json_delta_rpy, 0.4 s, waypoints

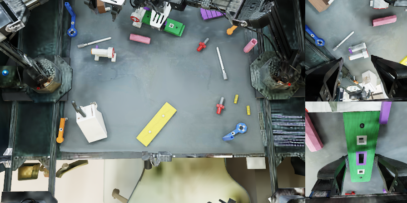R 243 -12 25, 1 -1 -100, 92 -38 1, 54. L 192 204 184, -16 7 -99, -41 -91 0, 62. Camera -291 28 1039, 18 1 -98, -1 -100 -1

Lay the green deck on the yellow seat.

{"right": {"position": {"x": 18.2, "y": -5.8, "z": 3.5}, "rotation": {"roll": 0.3, "pitch": -0.4, "yaw": -0.6}, "grip": 0.20}, "left": {"position": {"x": -0.1, "y": 0.1, "z": -0.3}}}
